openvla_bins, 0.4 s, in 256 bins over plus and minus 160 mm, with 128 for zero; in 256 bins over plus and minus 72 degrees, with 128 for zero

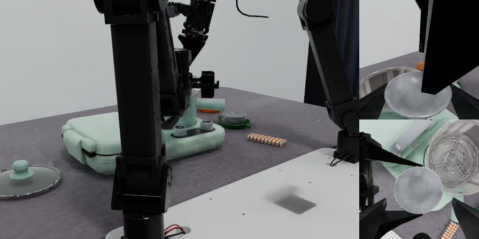R 22 -139 944, -24 92 32, 11 -30 95, 87. L 10 -95 952, 12 -26 96, 99 3 -12, 78. Camera 361, 0 -96 -27

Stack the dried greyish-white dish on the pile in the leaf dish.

127 129 129 128 128 128 255 128 128 128 128 128 128 189
